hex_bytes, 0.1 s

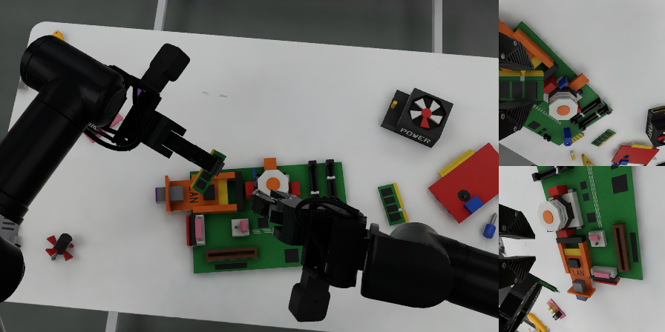R 29 979 258, -37 80 48, -92 -39 -6, 21. L -71 1026 336, 58 80 -14, 63 -55 -55, 37. Camera 1158, 0 95 31, 100 0 0

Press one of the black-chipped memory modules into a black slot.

83D85A7CE7F27DA8C8CCB80685A81978B8537AFBE8
